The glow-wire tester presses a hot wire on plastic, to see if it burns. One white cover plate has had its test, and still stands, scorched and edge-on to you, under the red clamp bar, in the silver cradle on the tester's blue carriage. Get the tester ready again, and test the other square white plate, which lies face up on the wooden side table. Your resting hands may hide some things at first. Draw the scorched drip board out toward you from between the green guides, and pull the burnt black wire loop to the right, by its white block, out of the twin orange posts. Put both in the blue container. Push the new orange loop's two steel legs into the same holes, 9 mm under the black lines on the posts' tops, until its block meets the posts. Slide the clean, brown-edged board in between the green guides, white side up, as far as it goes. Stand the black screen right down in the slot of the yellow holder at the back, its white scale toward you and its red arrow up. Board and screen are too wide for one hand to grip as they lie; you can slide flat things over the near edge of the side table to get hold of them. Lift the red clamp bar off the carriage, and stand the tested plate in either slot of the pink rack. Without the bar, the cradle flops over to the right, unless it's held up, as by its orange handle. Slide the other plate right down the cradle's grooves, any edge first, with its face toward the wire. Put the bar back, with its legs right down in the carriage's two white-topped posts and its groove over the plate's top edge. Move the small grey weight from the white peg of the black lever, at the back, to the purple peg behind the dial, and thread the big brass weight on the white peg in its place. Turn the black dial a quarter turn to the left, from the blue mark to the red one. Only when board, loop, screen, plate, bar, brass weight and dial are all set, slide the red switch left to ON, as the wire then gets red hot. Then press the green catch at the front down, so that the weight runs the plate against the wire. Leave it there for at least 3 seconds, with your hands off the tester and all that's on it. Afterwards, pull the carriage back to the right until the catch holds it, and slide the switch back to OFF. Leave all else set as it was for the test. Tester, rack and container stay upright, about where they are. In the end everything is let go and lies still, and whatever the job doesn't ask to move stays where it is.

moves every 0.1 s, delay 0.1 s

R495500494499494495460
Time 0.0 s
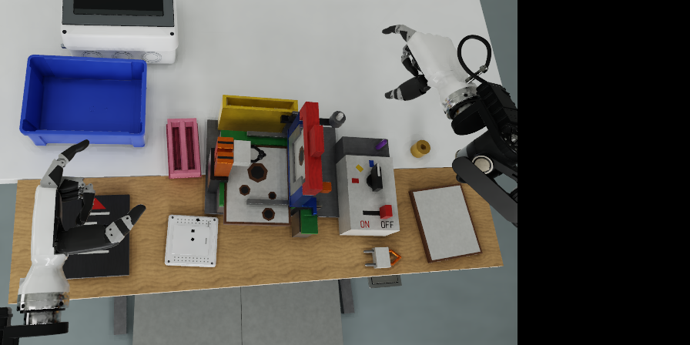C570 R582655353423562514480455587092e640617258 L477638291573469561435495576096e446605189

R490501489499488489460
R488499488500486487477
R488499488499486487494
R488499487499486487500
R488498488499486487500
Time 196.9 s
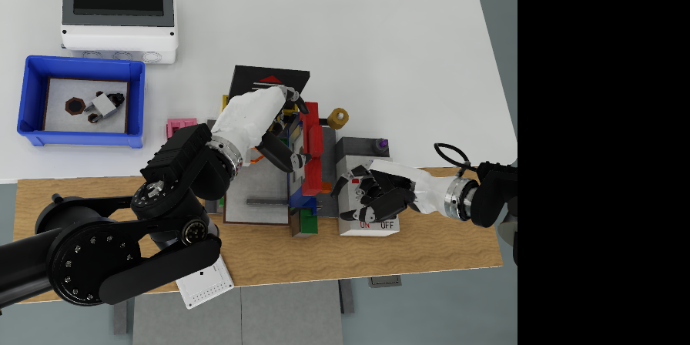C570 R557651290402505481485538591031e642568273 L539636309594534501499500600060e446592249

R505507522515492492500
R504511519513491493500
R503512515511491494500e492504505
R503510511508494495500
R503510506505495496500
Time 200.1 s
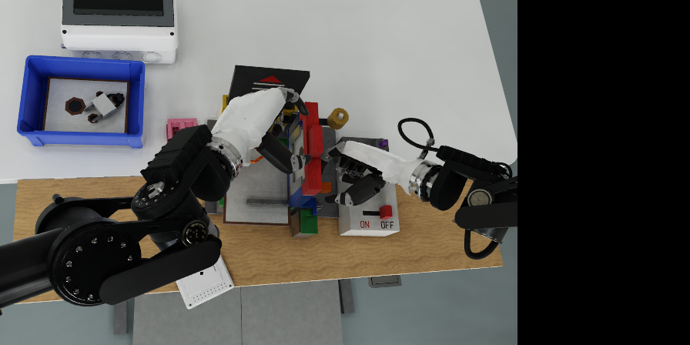C570 R555665299413533463465512593031e629572279 L539637309594534501499500600060e446592249

hold
R500500500500499500467
R500500500500499500467
R500500501500500500487
R500500501500500500487
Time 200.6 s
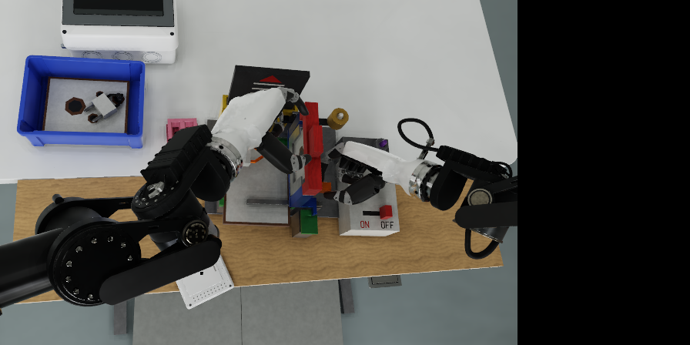C570 R555665299413533462465513593016e629572279 L539637309594534501499500600060e446592250

R500500501500500500487
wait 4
L504503500
L508506500
L509507499
L507505499
L505505499
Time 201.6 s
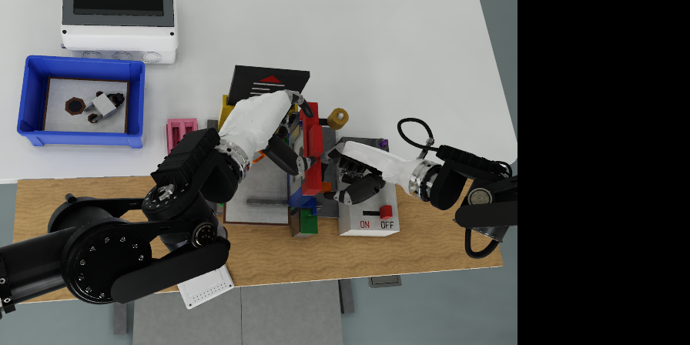C570 R555665299413533462465513593016e629572278 L542638309594534501499500600060e448593251

L504504500
L504504500
L504504500
L505504499
L504504499
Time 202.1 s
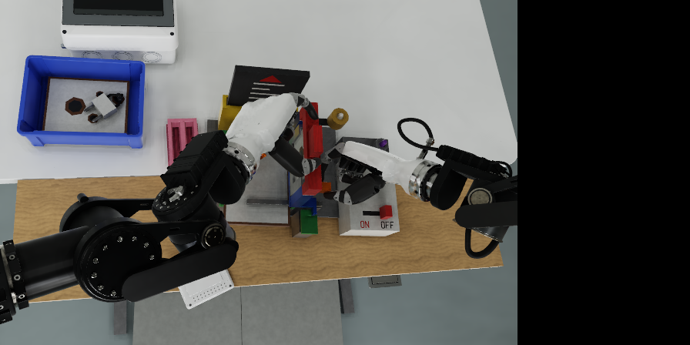C570 R555665299413533462465513593016e629572278 L544640309594534501499500600060e450595252

L502503499
hold
hold
hold
L500500500500500500460
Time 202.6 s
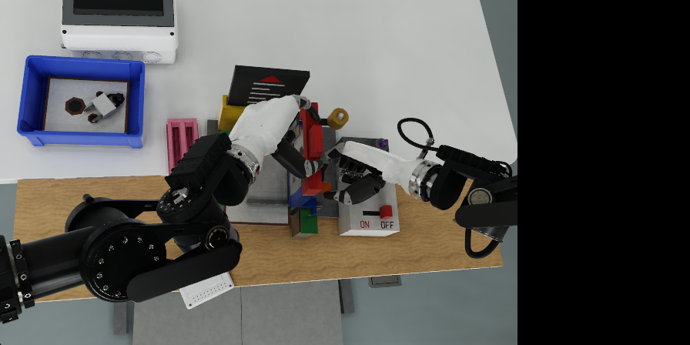C570 R555665299413533462465513593016e629572278 L545641309594534501499500600060e451596252

L500500500500500500460
L500500500500500500465
L500500500500500500465
L500500500500500500465
hold
